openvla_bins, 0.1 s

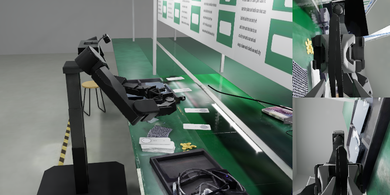R 128 -6 1911, -13 -32 94, 16 92 34, 12. L 90 -8 1921, 54 22 -82, -17 -92 -36, 30. Camera 806, 0 -94 -34

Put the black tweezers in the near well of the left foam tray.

128 128 128 128 128 128 0 128 128 128 128 128 128 5
